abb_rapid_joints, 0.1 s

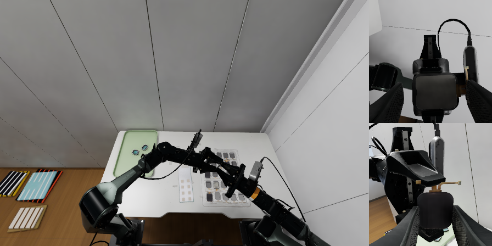R joints 40 40 -23 -31 -21 42, 182 -100 405, 61 78 14, 79 -58 -20, 33. L joints -39 87 -72 -81 56 -1, 191 -86 410, -12 -97 -23, 7 -24 97, 60. Camera -78 52 977, 65 0 -76, 1 -100 1
T_ROB_R: MoveAbsJ [40.1,40.0,-22.9,-30.6,-21.1,41.6], vmax, fine, tool0;
T_ROB_R: g_MoveTo 33.5;
T_ROB_L: MoveAbsJ [-39.1,87.0,-71.9,-80.7,55.8,-1.1], vmax, fine, tool0;
T_ROB_L: g_MoveTo 59.8;

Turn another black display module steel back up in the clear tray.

T_ROB_R: g_MoveTo 26.3;
T_ROB_L: MoveAbsJ [-39.0,86.9,-72.0,-80.8,55.7,-1.3], vmax, fine, tool0;
T_ROB_L: g_MoveTo 60.1;
